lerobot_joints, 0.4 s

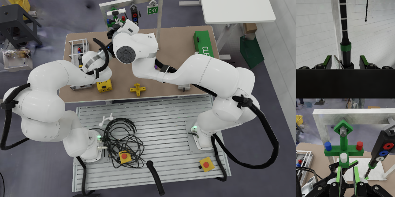R joints 5 -2 51 -100 -53 132 74, 482 99 419, 85 14 -51, 16 -99 0, 25. L joints -70 -8 48 -139 -141 120 -20, 550 60 289, 56 -81 20, 82 58 6, 60. Camera -182 3 1127, 34 -2 -94, -9 -100 -1
{"right_j1.pos": 4.7, "right_j2.pos": -2.5, "right_j3.pos": 51.0, "right_j4.pos": -100.3, "right_j5.pos": -53.4, "right_j6.pos": 131.8, "right_j7.pos": 73.9, "right_grip.pos": 28, "left_j1.pos": -70.5, "left_j2.pos": -8.1, "left_j3.pos": 47.7, "left_j4.pos": -138.5, "left_j5.pos": -141.0, "left_j6.pos": 119.8, "left_j7.pos": -19.6, "left_grip.pos": 68}

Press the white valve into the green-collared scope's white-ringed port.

{"right_j1.pos": 5.2, "right_j2.pos": -1.0, "right_j3.pos": 51.6, "right_j4.pos": -99.4, "right_j5.pos": -55.3, "right_j6.pos": 131.0, "right_j7.pos": 74.8, "right_grip.pos": 28, "left_j1.pos": -70.9, "left_j2.pos": -8.6, "left_j3.pos": 47.5, "left_j4.pos": -137.5, "left_j5.pos": -141.9, "left_j6.pos": 121.4, "left_j7.pos": -22.5, "left_grip.pos": 68}
